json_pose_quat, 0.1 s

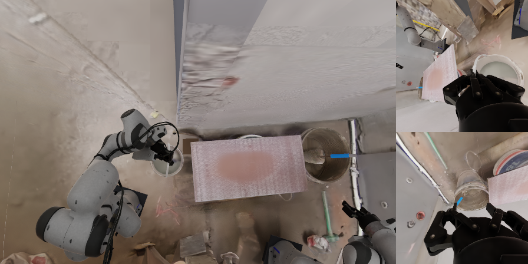R 346 -532 502, 48 1 -88, 0 100 1, 88. L 275 318 343, -37 -69 -62, -13 70 -70, 6. Camera 213 334 1624, 19 -7 -98, 31 -94 13
{"right": {"position": [0.346, -0.532, 0.502], "rotation": [0.246, 0.001, 0.969, 0.006], "gripper": 0.088}, "left": {"position": [0.275, 0.318, 0.343], "rotation": [0.198, -0.015, -0.901, 0.386], "gripper": 0.006}}

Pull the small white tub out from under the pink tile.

{"left": {"position": [0.271, 0.321, 0.365], "rotation": [0.215, -0.078, -0.890, 0.395], "gripper": 0.000}}
